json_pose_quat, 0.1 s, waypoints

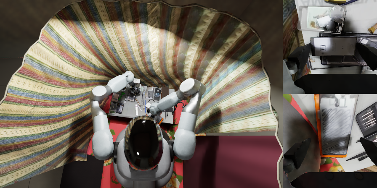R 258 -123 60, -5 -6 -100, 79 -62 0, 92. L 553 66 48, -3 -15 -99, -97 26 -1, 86. Camera 65 4 1335, 32 0 -95, -2 -100 -1
{"right": {"position": [0.258, -0.123, 0.060], "rotation": [0.017, 0.899, 0.436, -0.035], "gripper": 0.092}, "left": {"position": [0.553, 0.066, 0.048], "rotation": [0.057, 0.607, -0.791, 0.050], "gripper": 0.086}}

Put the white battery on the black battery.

{"right": {"position": [0.259, -0.123, 0.059]}, "left": {"position": [0.537, 0.016, 0.043], "rotation": [0.064, 0.627, -0.775, 0.054], "gripper": 0.074}}
